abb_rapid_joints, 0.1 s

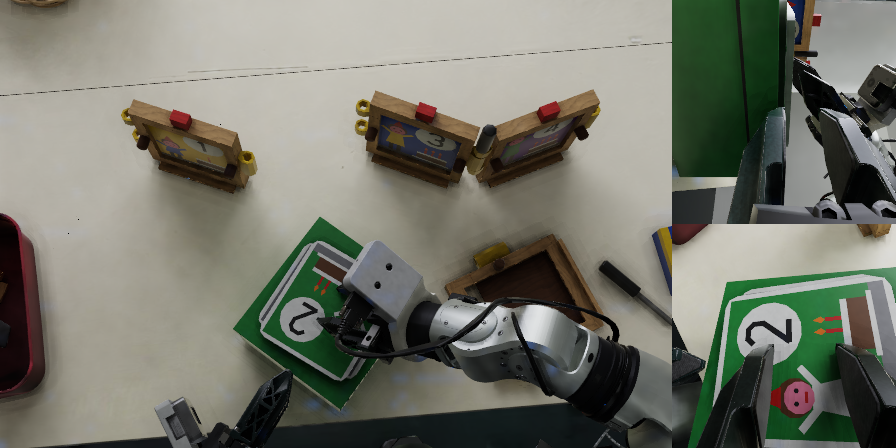R joints -46 -53 44 -28 84 47 -12, 249 4 94, 34 72 -60, 81 -55 -20, 35. L joints 32 27 -15 -30 -97 15 -19, 180 59 86, 82 -57 1, -1 0 100, 20. Camera 85 14 946, 28 -2 -96, -6 -100 0
T_ROB_R: MoveAbsJ [-45.6,-52.8,44.4,-27.9,83.5,47.4,-12.2], vmax, fine, tool0;
T_ROB_R: g_MoveTo 34.7;
T_ROB_L: MoveAbsJ [31.9,27.1,-15.3,-29.8,-97.4,14.6,-19.3], vmax, fine, tool0;
T_ROB_L: g_MoveTo 20.1;

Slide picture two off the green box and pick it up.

T_ROB_R: MoveAbsJ [-51.1,-55.7,41.6,-22.2,85.8,50.3,-5.5], vmax, fine, tool0;
T_ROB_R: g_MoveTo 35.4;
T_ROB_L: g_MoveTo 19.1;
